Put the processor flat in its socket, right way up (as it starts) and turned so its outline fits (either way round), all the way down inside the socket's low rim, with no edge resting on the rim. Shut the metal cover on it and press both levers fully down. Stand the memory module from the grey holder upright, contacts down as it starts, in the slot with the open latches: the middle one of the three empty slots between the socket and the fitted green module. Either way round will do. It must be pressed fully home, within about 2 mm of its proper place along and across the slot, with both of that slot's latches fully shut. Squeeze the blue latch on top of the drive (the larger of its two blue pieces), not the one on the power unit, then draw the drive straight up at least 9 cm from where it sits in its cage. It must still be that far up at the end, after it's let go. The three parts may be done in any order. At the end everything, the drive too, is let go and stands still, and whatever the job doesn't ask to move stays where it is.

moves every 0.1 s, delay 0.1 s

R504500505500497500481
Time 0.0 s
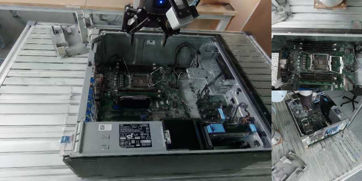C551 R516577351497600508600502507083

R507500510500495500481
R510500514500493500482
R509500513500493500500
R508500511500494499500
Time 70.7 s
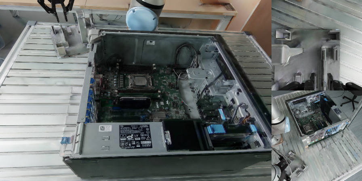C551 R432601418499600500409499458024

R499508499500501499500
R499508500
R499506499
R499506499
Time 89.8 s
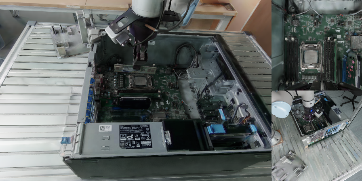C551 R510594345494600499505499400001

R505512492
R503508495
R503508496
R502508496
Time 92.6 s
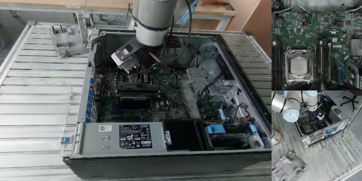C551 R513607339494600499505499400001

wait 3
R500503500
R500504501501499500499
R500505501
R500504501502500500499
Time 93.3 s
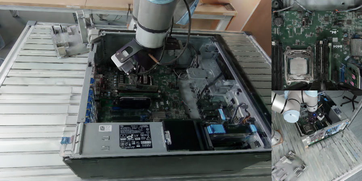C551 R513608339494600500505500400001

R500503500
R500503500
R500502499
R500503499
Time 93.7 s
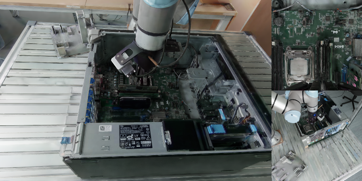C551 R513609339494600501504502400001

R500503500
R500502500
R500502500
R500503500
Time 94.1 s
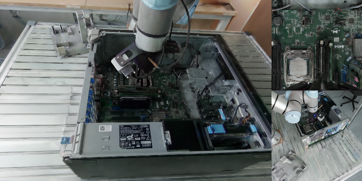C551 R513610339494600501505502400001

R500502500
hold
R500501500
hold
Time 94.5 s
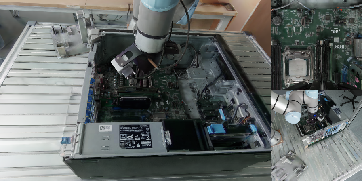C551 R513611339494600501505502400001

hold
R500501500
R500501499
hold
hold
R500500500
hold
R500500501
hold
hold
R500501501
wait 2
R500501500
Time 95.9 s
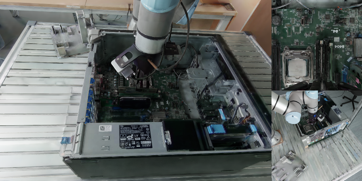C551 R513611339494600501505501400001

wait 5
R501500500
R502500500
R502500500501500500499
R502501500
R501501500501500499499
hold
R501501500501500498499
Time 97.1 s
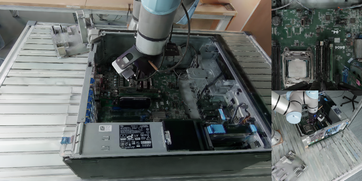C551 R513612339495600502505503400001

R501501500500500498499
R500501500500500497499
R500501500
R500501500500500498499
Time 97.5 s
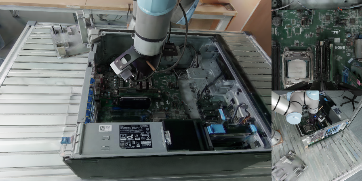C551 R513612339497600503505503400001

hold
R500501499500500498499
R500501499
R499501499
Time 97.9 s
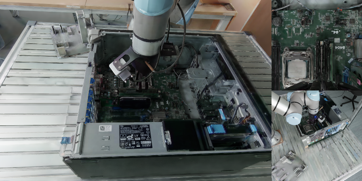C551 R513613339499600503505503400001

R499501500
hold
hold
hold
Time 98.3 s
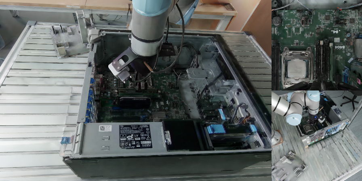C551 R513613339499600503505503400001

hold
R501501500500500499514
R501501500500500499508
R500501500500500500508
hold
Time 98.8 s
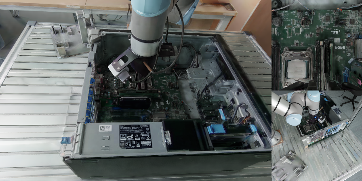C551 R513613339500600503505503400009

hold
hold
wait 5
R500493500
R500487500
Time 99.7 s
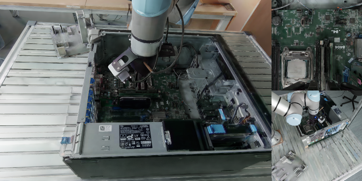C551 R513613339499600503505503400010

R500485499
R495490499499500502500
R491493500498500503500
R486495501498500506516
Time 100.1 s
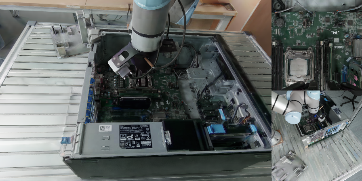C551 R512609339498600502505502400010

R484497502498500507516
R483498502498500509515
R483498502498500508500
R487498502499500506500
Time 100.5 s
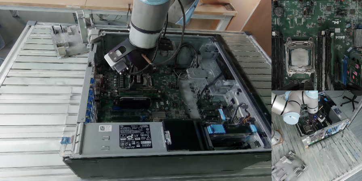C551 R507608340489599500505500400026

R487498502499500506500
R485499503499500508500
R482499503499500510500
R483499503500500509500
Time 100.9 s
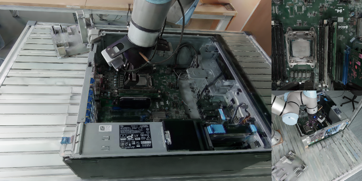C551 R500608341479598499505499400026

R485499503500500508500
R485500502500500507500
R484500502500500506500
R484501501500500505500
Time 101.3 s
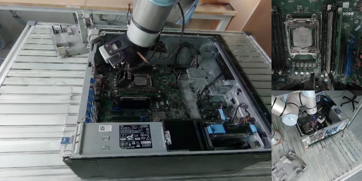C551 R495608342470595499504500400026

R485500502500500504500
R489501501
R490501500
R491503500
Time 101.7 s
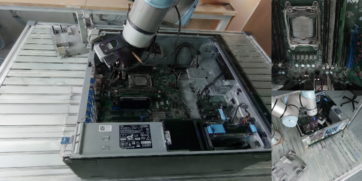C551 R490608342466594499504500400026

R492503500
R495505500
R498506499
R499508500
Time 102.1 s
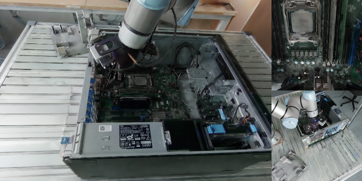C551 R488609342466594499504500400026

R499507500
R499506500
R499505500
R500505500
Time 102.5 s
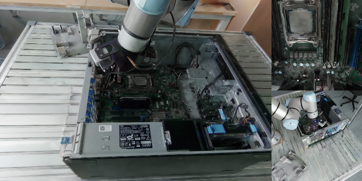C551 R488612342466594499504500400026

R500505500
R500504500
R500504500
R500503500
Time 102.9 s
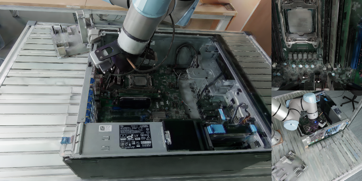C551 R488613342466594499504500400026

R501503500
R501503500
R501503500
R501503500
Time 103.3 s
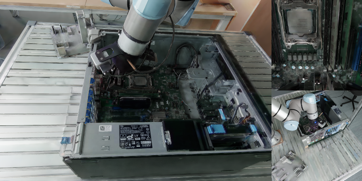C551 R488614342466594499504500400026

R501502500
R502501500
R502500500
R503500500
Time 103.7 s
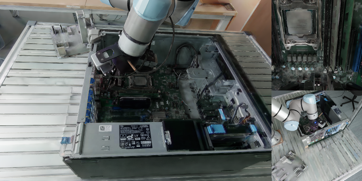C551 R489615342466594499504500400026

R502500500
R503500500
R503500500
R503500500
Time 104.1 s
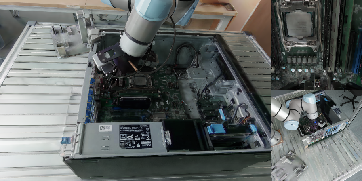C551 R490615342466594499504500400026

R502500500
hold
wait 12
R500495500
R498491500
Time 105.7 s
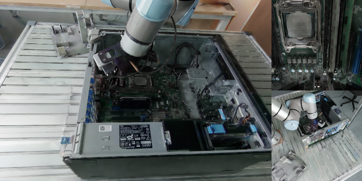C551 R490614342466594499504500400026

R498486500
R497483499
R499485499
R501488498500500499490
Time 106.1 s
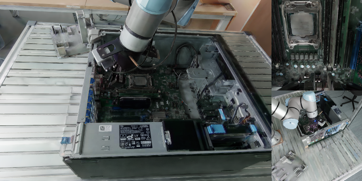C551 R489610342466594499504500400026

R505492497500500498490
R510494496500500496491
R514497495499500494500
R516498495499500492500
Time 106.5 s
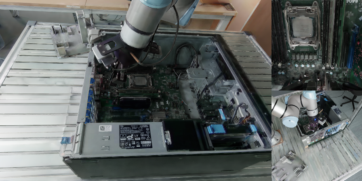C551 R492608342470596499504501400016

R516498495500500492500
R516499495500500492500
R516499495500500492500
R517499495500500492500
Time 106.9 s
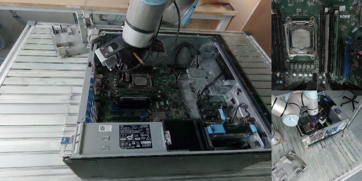C551 R498608340481598499505500400016

R516498495500500492500
R511499496500500495500
R511499498500500495500
R511499498500500496500
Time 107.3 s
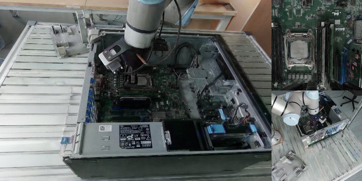C551 R503608339488599500505500400016

R514499498500500495500
R512499498500500496500
R511499499501500496500
R510499499500500496500
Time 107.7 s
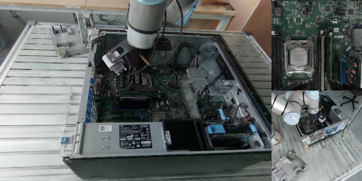C551 R508608339494600500504501400016

R509499498500500497500
R507500499500500497500
R507500500
R506500500501500497500
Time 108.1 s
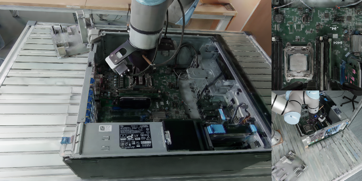C551 R511608339497600501505501400016

R506500499
R505500499
R503502499
R501503500
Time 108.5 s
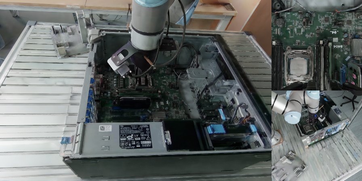C551 R513609339499600502505502400016

R501504500
R501504500
R501503500
R501502500
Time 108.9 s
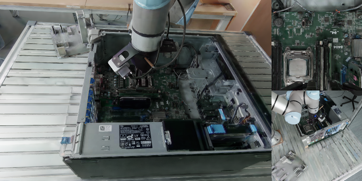C551 R513610339499600502505502400016

R501502500
R500503500
R500503500
R500503500
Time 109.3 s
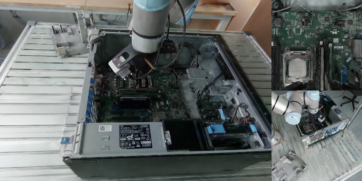C551 R513611339499600502505502400016

R500503500
R500503500
R500502500
R500502500
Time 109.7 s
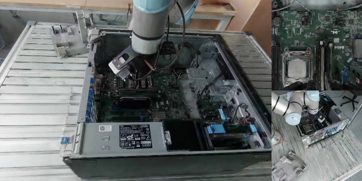C551 R513612339499600502505502400016

R500503500
R500503500
R500502500500500499484
R500500499499500499485
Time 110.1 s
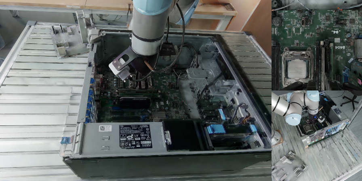C551 R513613339499600502505502400015

R500500499499500499486
hold
hold
hold
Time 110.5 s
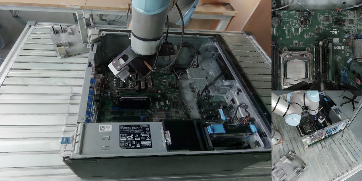C551 R513613339500600501505501400001

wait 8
R500500502
R499500503
R499500503
R500500502
hold
hold
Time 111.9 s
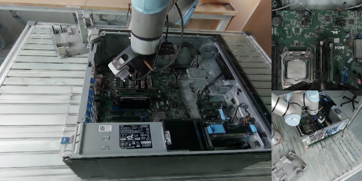C551 R513613339500600501505501400001

R500500501501500500514
R500500501501500500508
R500500500501500500508
R499500499
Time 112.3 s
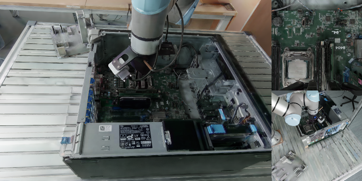C551 R513613340500600501505501400009

hold
hold
hold
hold
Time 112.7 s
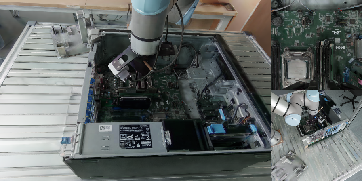C551 R513613339500600502505502400010

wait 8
R500500499
R500500499500500500493
R501500499500500500493
R501500500500500500493
hold
hold
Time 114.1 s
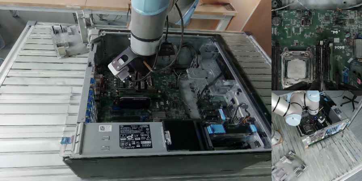C551 R513613339500600502505502400003

hold
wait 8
R500500500500500500514
R500500500500500500507
R500500500500500500507
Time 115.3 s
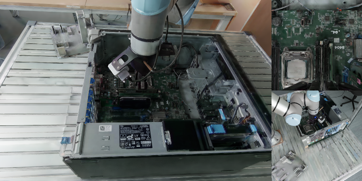C551 R513613339500600502505502400014

hold
hold
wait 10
R500494500
R500488500
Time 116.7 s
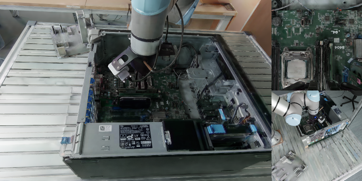C551 R513612339500600502505502400010

R500485500
R504490500
R509493501
R514496502499500500516
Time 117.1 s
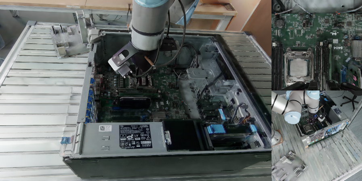C551 R514609339500600502505502400010

R515498503499500500516
R516500504500500500515
R516500504
R511500504
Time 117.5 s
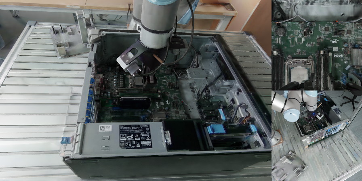C551 R520608340500600501505501400026

R510500504
R512501505
R516501506499500500500
R516501506
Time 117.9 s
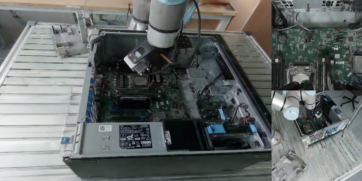C551 R524608342500600501505501400026

R515501506
R513500505
R514501504
R515500503
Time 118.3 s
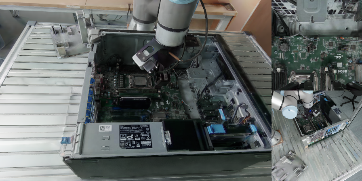C551 R529608343500600500505500400026

R516501503
R513501503
R509501502
R507503501
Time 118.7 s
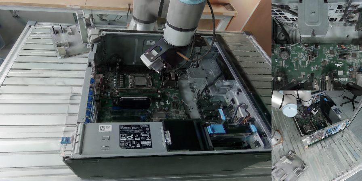C551 R534608344500600500505500400026

R508505501
R507505501
R504506501
R500507501
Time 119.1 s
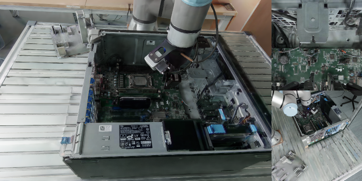C551 R536609344500600500505500400026

R500509501
R500508501
R500507501
R500506501
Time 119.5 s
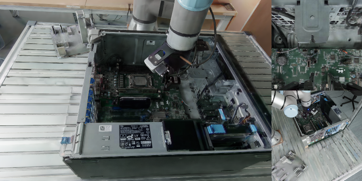C551 R536612344500600500505500400026

R500506501
R500506501
R500505501
R500505501
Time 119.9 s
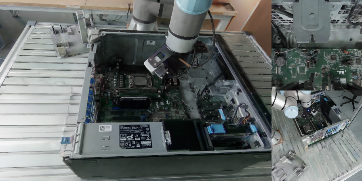C551 R536614344500600500505500400026

R500504501
R499504501
R499503500
R498503500
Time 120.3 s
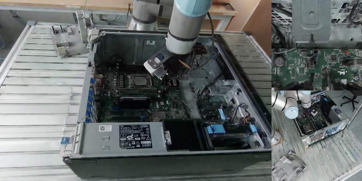C551 R536615344500600500505500400026

R498502501
R498501501
R498501501
R497501500
